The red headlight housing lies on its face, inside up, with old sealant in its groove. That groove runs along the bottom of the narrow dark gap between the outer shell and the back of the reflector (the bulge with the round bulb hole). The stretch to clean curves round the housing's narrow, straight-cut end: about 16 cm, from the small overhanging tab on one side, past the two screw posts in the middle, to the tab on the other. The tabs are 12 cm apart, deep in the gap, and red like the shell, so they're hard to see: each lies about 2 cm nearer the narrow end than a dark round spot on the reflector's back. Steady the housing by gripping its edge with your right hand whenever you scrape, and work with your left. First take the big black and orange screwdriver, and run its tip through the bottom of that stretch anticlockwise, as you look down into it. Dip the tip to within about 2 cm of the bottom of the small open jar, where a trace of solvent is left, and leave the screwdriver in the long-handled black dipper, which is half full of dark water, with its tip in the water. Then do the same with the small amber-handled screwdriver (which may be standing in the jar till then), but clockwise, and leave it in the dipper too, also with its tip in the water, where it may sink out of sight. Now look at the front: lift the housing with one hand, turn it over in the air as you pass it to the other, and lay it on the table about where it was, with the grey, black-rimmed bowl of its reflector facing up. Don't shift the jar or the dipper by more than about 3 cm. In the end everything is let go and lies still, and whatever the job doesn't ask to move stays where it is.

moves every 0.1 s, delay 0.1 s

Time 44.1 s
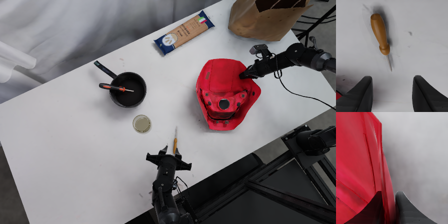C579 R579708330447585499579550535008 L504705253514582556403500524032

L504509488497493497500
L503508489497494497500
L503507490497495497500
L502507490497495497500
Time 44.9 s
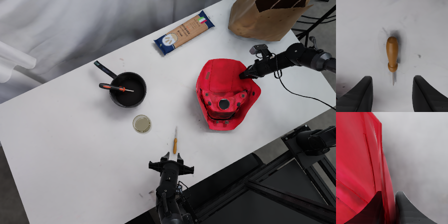C579 R579708330447585499579550535008 L506708248513583555401507512032

L500503497
L500503497
L500504497
L500504497
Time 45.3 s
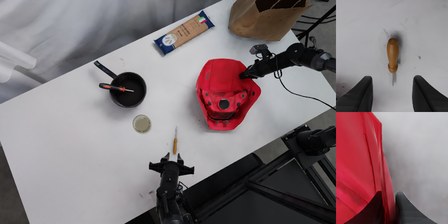C579 R579708330447585499579550535008 L506708248512583555401507511032

L500503498
L500502499
hold
hold
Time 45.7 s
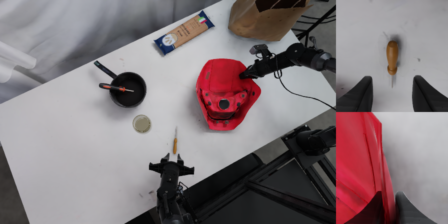C579 R579708330447585499579550535008 L506708247512583554401507511032

hold
L501511504493501499500
L503519509487501499500
L501514511489500500500
L500513513492500501500
L499511514495500501500
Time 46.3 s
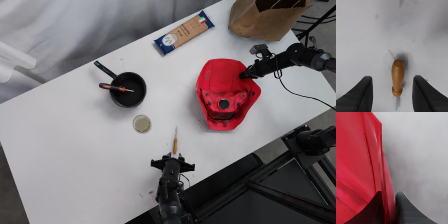C579 R579708330447585499579550535008 L508714248514589543401510511032

L500512514495500501500
L500510512
L500508511
L500506509
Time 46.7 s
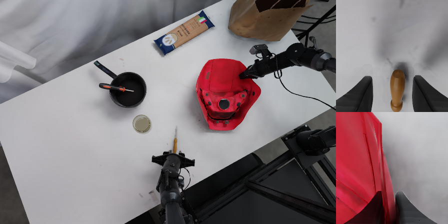C579 R579708330447585499579550535008 L509719250514592536401511510032

L499503509
L499503509
L500504509
L500505509
